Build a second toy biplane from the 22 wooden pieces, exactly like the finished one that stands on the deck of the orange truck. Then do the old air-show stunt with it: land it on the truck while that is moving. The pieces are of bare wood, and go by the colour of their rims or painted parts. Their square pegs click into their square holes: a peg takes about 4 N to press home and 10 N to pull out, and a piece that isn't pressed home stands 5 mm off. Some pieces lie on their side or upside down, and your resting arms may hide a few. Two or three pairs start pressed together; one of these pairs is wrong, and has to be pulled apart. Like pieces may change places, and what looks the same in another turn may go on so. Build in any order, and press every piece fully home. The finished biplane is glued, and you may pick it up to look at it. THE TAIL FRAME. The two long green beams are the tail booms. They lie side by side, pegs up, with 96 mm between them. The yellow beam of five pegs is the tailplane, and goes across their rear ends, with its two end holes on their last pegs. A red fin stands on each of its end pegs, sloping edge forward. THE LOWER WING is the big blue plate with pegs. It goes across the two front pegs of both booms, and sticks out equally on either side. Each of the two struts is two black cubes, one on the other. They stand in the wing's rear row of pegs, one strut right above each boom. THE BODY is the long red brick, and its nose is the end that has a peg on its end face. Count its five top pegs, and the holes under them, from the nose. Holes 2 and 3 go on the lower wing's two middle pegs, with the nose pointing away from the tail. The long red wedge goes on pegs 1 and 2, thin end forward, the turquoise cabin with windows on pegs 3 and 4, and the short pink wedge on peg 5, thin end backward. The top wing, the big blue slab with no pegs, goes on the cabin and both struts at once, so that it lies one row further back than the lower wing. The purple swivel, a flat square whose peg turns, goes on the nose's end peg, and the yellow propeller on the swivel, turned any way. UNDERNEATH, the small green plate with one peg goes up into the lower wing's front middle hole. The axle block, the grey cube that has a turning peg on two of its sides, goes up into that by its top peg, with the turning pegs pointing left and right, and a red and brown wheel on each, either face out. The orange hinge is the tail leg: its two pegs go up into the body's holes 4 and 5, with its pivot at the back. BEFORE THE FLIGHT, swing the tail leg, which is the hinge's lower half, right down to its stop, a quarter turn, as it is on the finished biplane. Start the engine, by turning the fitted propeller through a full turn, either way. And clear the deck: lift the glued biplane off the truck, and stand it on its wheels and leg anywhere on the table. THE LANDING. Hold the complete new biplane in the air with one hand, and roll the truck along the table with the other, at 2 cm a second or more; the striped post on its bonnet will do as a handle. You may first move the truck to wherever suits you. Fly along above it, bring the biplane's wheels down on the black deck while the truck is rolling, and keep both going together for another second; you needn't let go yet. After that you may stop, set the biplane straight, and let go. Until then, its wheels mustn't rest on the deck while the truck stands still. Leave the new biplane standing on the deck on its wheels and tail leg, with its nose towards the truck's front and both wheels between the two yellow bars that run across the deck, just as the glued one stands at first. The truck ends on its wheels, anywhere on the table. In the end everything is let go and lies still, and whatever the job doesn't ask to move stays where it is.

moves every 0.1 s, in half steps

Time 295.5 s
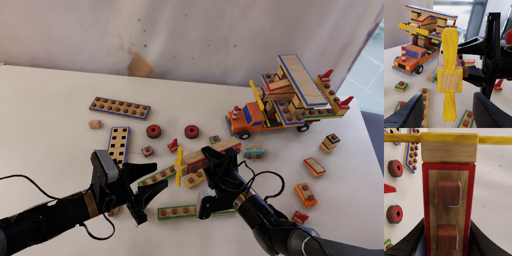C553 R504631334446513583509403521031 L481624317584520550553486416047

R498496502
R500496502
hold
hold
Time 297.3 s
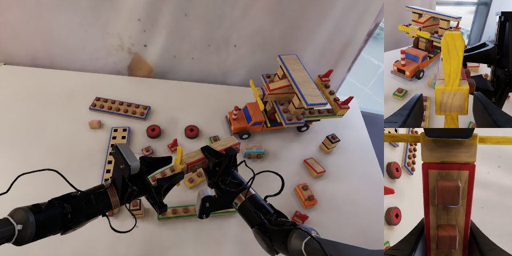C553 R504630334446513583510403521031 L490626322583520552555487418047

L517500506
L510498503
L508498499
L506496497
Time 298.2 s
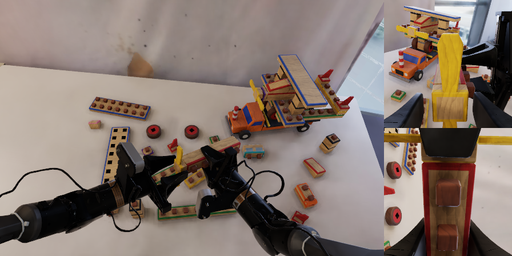C553 R504630334446513583510403521031 L492626323583520552555487417047

hold
hold
hold
L500498500500500500460
L500500500500500500460
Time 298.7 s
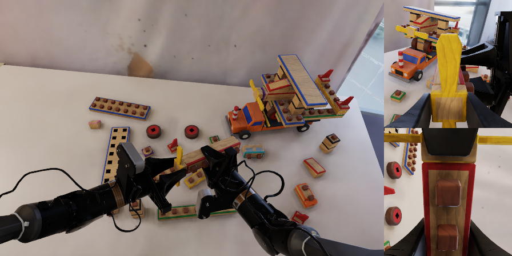C553 R504630334446513583510403521031 L492626323583520552555488417032

L500500500500500500467
L500500500500500500470
L498500500500500500470
L498500500500500500470
R507502505500502500490 L498502500
R513504508498506500490
R526504515496510503490 L496502499
R537506521496514503490 L496502499
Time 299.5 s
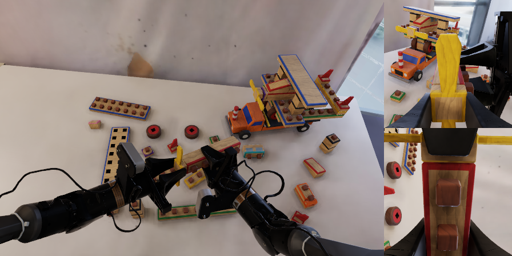C553 R504630334446513583510403521031 L492626323583520552555488417030

R535506521496514503490 L495502497
R544506524494518503490 L494502497
R550508527495520505490 L493504495498500502490
R555508531495522505490 L491504495
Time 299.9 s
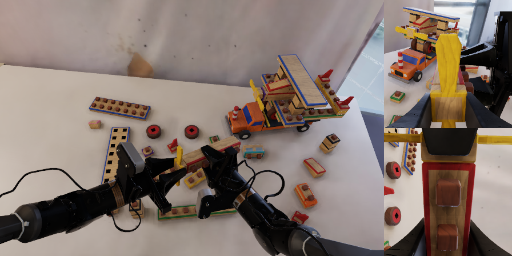C553 R504630334445512583510403521031 L492626323583520552554488417030

R559508532493524505490 L487504492
R563510536493526505490 L485504490
R565512535493526505490 L485506490
R567516535491526505490 L482508488
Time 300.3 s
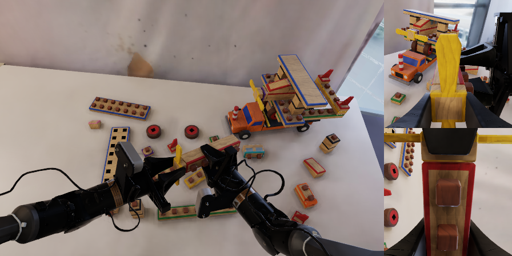C553 R504629334445511583510403520031 L491625323583519552554488417030

R567518535491526505490 L480510487
R567518535491528505490 L480512487
R570520537490528503490 L480514487
R572522537490528503490 L482514488
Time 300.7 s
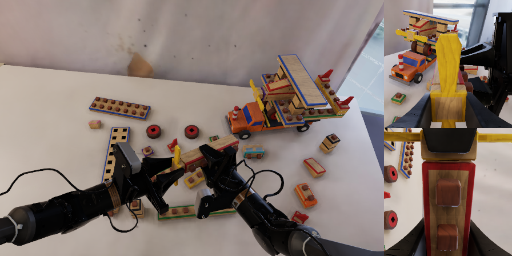C553 R503628333444511582511403520031 L491624322584519552554489417031

R572522539490528503490 L485514490
R574520538490528503490 L485514490
R574522538488530504490 L485514490
R574522538488530504490 L485514490
R574522538488530504490 L486516490
R574522538488530504490 L486516490
R574522538488530504490 L486514490
R578526540488530502490 L485516490496496503490
R585530543486532502490 L483516492497496505490
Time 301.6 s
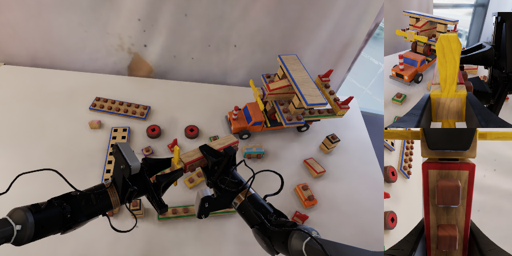C553 R506628335447511584512403520031 L490624322583519552554489417031

R589532544486534502490 L483516492497494506490
R554526523490522501490 L489516495497496506490
R521522507492510499490 L492512499497496506490
R512522502494506497490 L494510497
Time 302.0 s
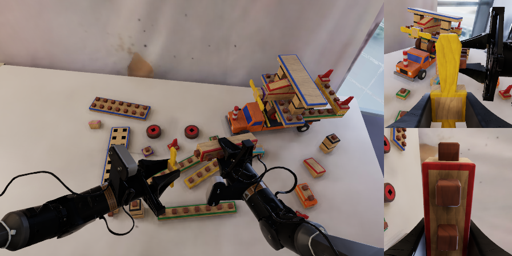C553 R514630340458513590516404522031 L488625321582521554556489418031

R508522499494504497490 L495510497
R508518499 L497508496
R508518499 L498506498
R506516499
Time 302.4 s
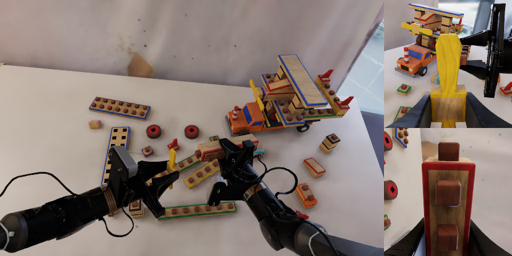C553 R515631340459515590516404523031 L488626321581522554557489419031

R504512499
R502508500
hold
hold
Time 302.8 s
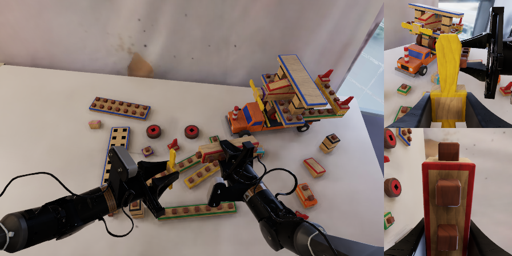C553 R515632340459516590515404524031 L488626321581523554557489419031

hold
hold
R511506507496500499490 L489502506501498504490
R520514513492502497490 L476504513501494506490
R528528512481504495490 L467514537502486516490
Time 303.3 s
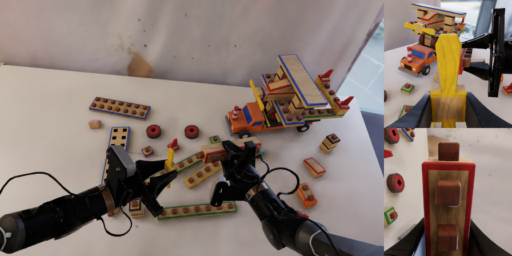C553 R518634340461520590514405527031 L486626322580524555559491420031

R528532510475504491490 L461524558501480522490
R529534506470506490490 L457530572500478528490
R529528502468508490490 L457530581500476528490
R524516501475506493490 L463528568499480524490
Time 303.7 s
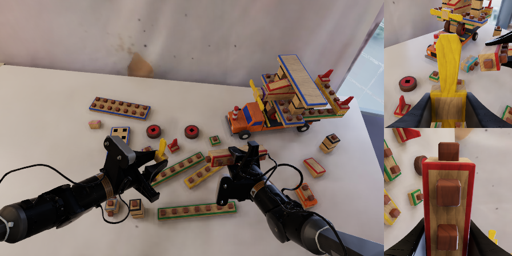C553 R523642340466539586509411544031 L479631332569534564568500427031

R524514497475506493490 L460532564498480527490
R527514494475508493490 L453532569496480527490
R524510495477508493490 L456530565495482525490
R524512495475508493490 L452532563493482525490
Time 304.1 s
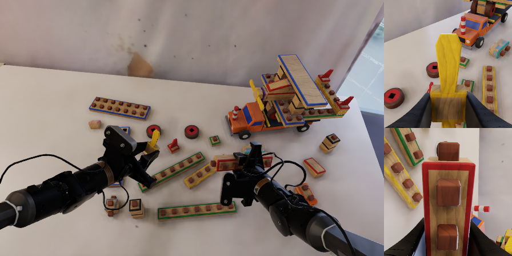C553 R526647339471552580507417556031 L473635340558543569574507433031

R525514494473508492490 L448534562494482529490
R524510497477508493490 L449530555494484527490
R524510499475508493490 L445534554492484527490
R522512501473508494490 L439536555489482526490
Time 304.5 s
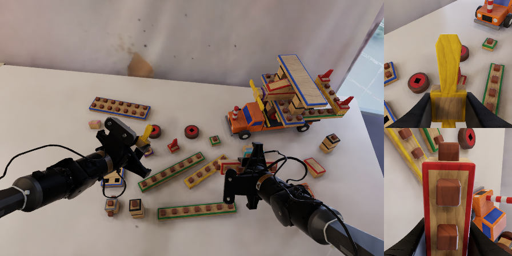C553 R530651337478567571505428569031 L464641349543555572578518440031

R521510503475508495490 L442534548489484524490
R521518503473508494490 L438534545487484524490
R521522503469508492490 L434536545483484525490
R519520504471506494490 L437534541485486524490
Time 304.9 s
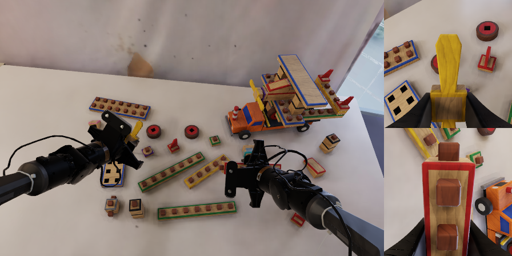C553 R533654337483578560506440579031 L454646356529565570580524445031

R519520505471508494490 L432536536483488525490
R519524507469508492490 L428540534479488525490
R515520510473506494490 L433536529481490523490
R517522510471508494490 L431538524477490521490
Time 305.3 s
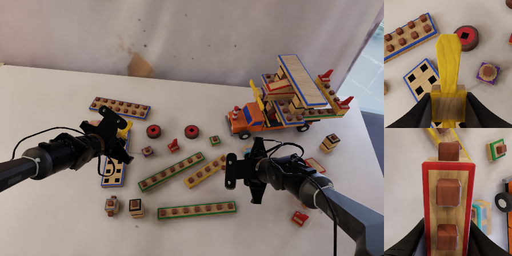C553 R535658338487586549507452587031 L445651360516574566579530447031

R518524512469508492490 L426540520474488520490
R516522512471506492490 L432536519476490517490
R517524510469508492490 L429538514474490516490
R521528509467508492490 L424540508470492516490
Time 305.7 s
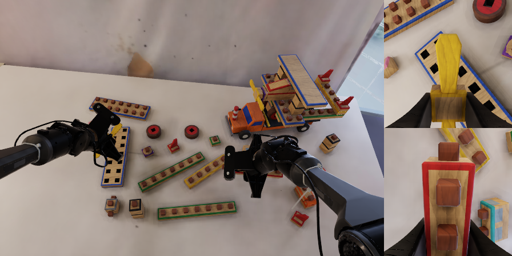C553 R537663340492594532509468594031 L433658362504584554579530447031

R519522507471508494490 L434534505474492514490
R521526505469508492490 L431536499469494512490
R521528503465508493490 L427538496465494513490
R518524502471508494490 L437532497471496510490
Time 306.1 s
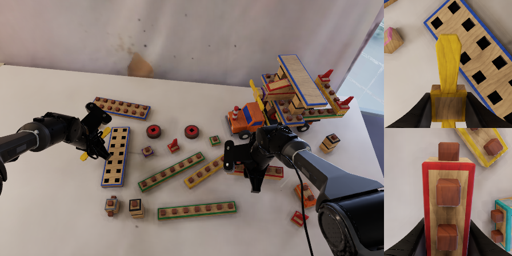C553 R539668341496598518511483598031 L424662362498591542579527445031

R520526499471508494490 L436536489467496507490
R520532497469508494490 L429538483462496505490
R518522498477506495490 L444530486470496502490
R515532494483504496490 L445534479467498498490
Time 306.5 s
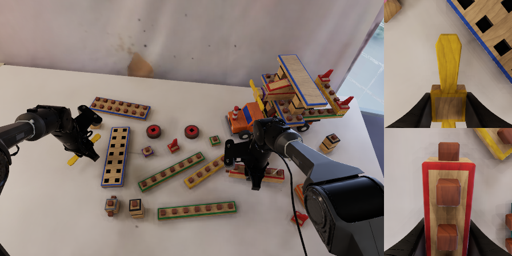C553 R541674342499600502513498599031 L413668360494597523579519441031

R510538497492504497490 L444534477465500497490
R506532501 L453528480471500496490
R506516503 L459528477473500496490
R506502503 L465528479475500493490
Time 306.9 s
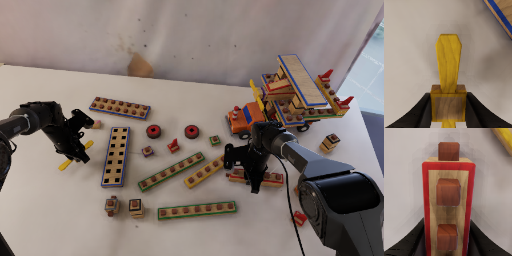C553 R542679341500600499514501599031 L407672357496600508579508439031

R506498501 L467528480477500493490
R506496501 L476522485483500494490
R504496501 L485522490490500497490
R504498501 L491522495494500499490
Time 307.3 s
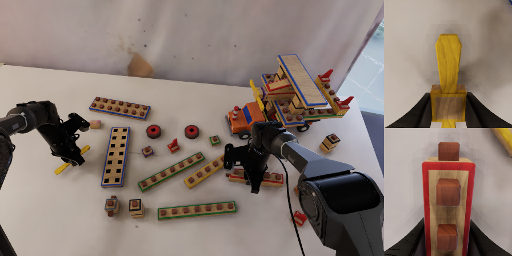C553 R542679341500600499514501599031 L404675355499600501578501438031

R504498501 L492522497
R504498501 L492522499
L492524499
L492526499
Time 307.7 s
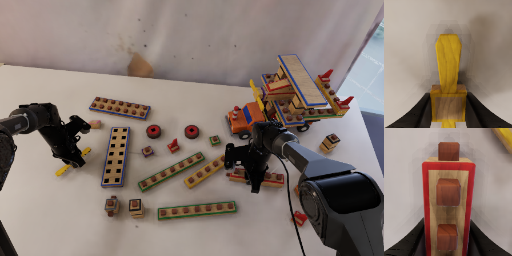C553 R542679341500600499516501599031 L403678354499600499578500438031

L492524497
L492518497
L492514497
L494510497
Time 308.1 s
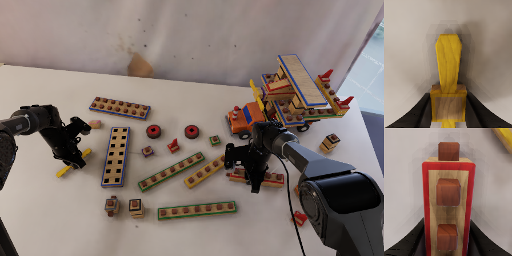C553 R542679341500600499516501599031 L403679354499600499578500438031

L494510497
L494510497
L494510497
L494510497
L494508497
L494508497
L494508499
R500498500500500500519 L496504499
R500500500500500500519 L498502498
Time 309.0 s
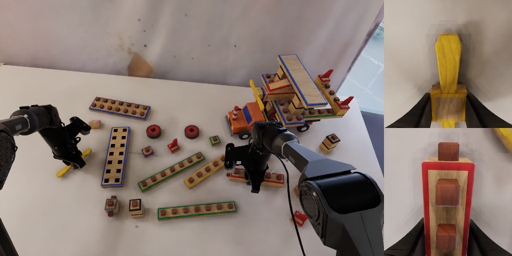C553 R542679341500600499515501599032 L403679354500600500578500438031

R500484500500500500516 L495504497
R500470498 L494506497496500501490
R500470498 L494506497
R501472494 L494506497
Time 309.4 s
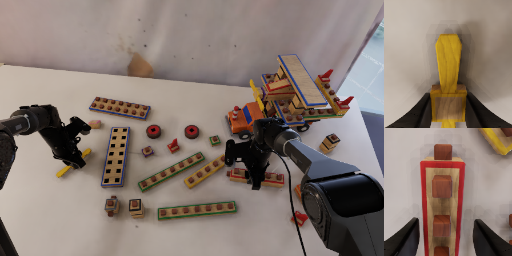C553 R542675342500600501515499599048 L403679354500600499578500438031

R501478492 L494506497
R501478492 L494506497
R501480494 L494506497
R501480494 L494506497
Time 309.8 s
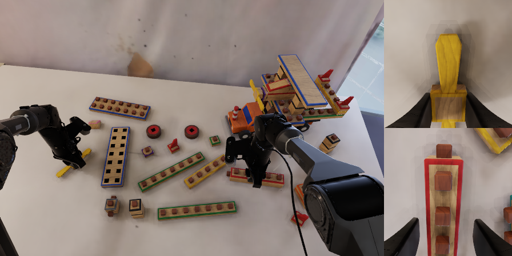C553 R542671342500600501515499599048 L403679354500600499578500438031

R501482494 L494506497
R501482494 L494506497
R501488494 L495506497
R501494494 L494506497
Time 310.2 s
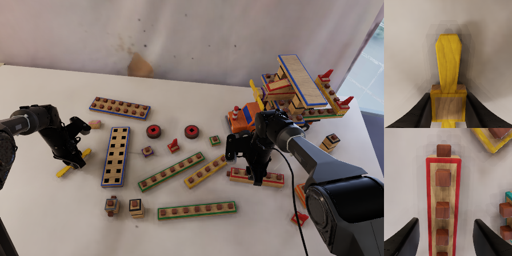C553 R542669342500600501515499599048 L403679354500600499578500438031

R503498494 L494506497
R503500494 L494506497
R501500494 L494506497
L494506497
